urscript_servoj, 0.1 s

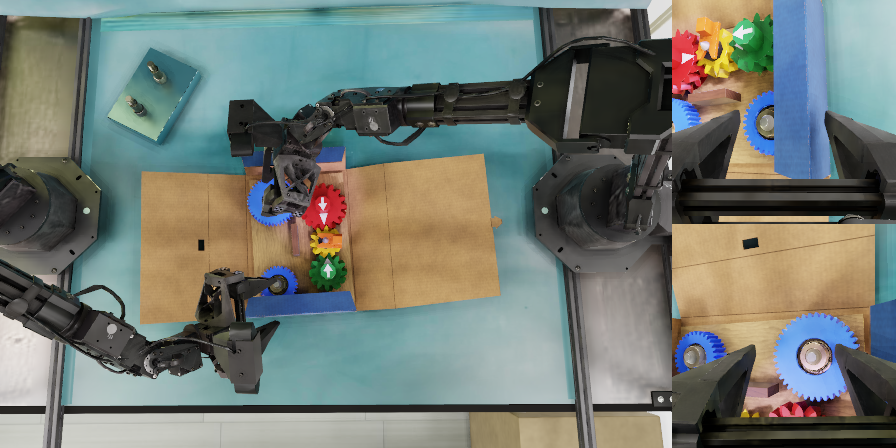R joints -12 26 4 45 39 -41, 24 75 81, -34 52 -78, 93 6 -36, 60. L joints -39 13 30 64 46 -80, -152 71 76, 32 -63 -71, -92 -4 -38, 64. Camera -160 -29 823, 18 0 -98, 0 -100 0
servoj([-0.2164, 0.4575, 0.0669, 0.7822, 0.6857, -0.7108]) # right
rq_move(14) # right
servoj([-0.6887, 0.2191, 0.5243, 1.1215, 0.8065, -1.3940]) # left
rq_move(0) # left

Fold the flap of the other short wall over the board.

servoj([-0.2140, 0.4575, 0.0676, 0.7817, 0.6869, -0.7114]) # right
rq_move(13) # right
